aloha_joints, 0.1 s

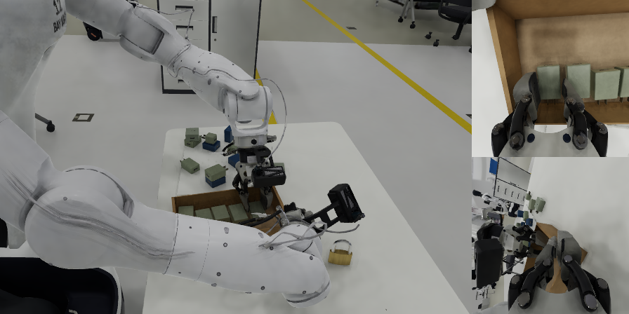R joints -34 -78 75 -32 -19 -39 62, 543 -86 72, 28 88 -39, 38 -47 -79, 0. L joints 18 -79 -12 -53 48 -41 -39, 466 -4 29, 4 -43 -90, -100 -9 0, 40. Camera 344 -656 612, 10 83 -55, 99 -12 0
[0.319, -1.382, -0.218, -0.923, 0.831, -0.720, -0.688, 0.32, -0.587, -1.365, 1.311, -0.566, -0.337, -0.686, 1.079, 0.00]

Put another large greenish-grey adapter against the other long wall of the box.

[0.301, -1.345, -0.242, -1.006, 0.772, -0.706, -0.766, 0.32, -0.592, -1.363, 1.306, -0.562, -0.342, -0.677, 1.084, 0.00]
